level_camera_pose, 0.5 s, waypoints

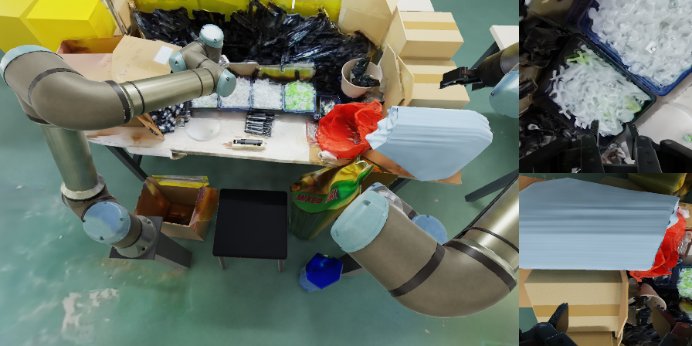R 554 548 542, 0 88 48, -100 -3 4, 88. L -240 837 812, -26 95 17, 56 29 -77, 33. Camera 972, -1 90 44, 100 1 0
R639637386500588548400497504088 L440709453474595517556529423033

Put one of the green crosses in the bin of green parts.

L444733423500600500557500418033
